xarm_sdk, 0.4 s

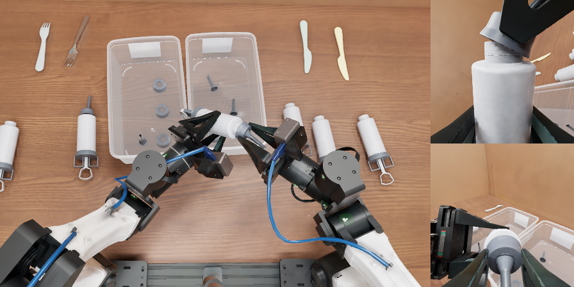R 257 -57 250, 63 77 -11, 77 -63 -1, 32. L 294 -4 211, 69 -72 0, -45 -42 -79, 43. Camera 22 35 892, 32 -4 -95, -1 -100 4
right.set_servo_cartesian([257.4, -57.0, 249.6, -173.1, -83.5, 43.9])
right.set_gripper_position(286)
left.set_servo_cartesian([293.8, -4.0, 211.4, -90.2, -37.8, -136.3])
left.set_gripper_position(392)

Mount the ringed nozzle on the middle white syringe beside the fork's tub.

right.set_servo_cartesian([258.0, -57.5, 250.7, -173.6, -83.8, 44.3])
right.set_gripper_position(226)
left.set_servo_cartesian([295.3, -2.4, 220.6, -92.8, -27.6, -136.6])
left.set_gripper_position(329)
